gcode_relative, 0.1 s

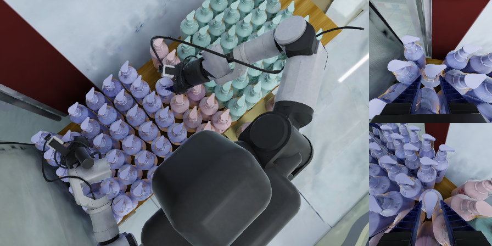R 419 -203 199, 50 48 -72, 70 -72 1, 49. L 502 240 196, 71 11 -69, 15 -99 0, 49. Camera 119 -17 1230, 12 -12 -99, -69 -72 0

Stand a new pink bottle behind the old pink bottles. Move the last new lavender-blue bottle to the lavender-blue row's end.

T1 G91 G1 X-11.1 Y-11.9 Z14.8 A0.0 B0.0 C0.0 S50.1
T2 G91 G1 X-7.5 Y-2.7 Z18.2 A0.0 B0.0 C0.0 S50.2
